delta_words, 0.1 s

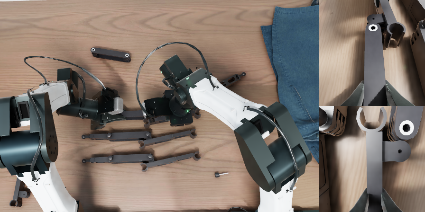R 9 876 279, -32 95 -5, -19 -1 98, 11. L -131 882 289, 81 59 2, 3 -1 -100, 19. Camera 907, -2 94 34, 100 2 0

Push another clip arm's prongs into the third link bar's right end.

R right 0 tipaway 0 close 11 L right 0 tipaway 0 close 8
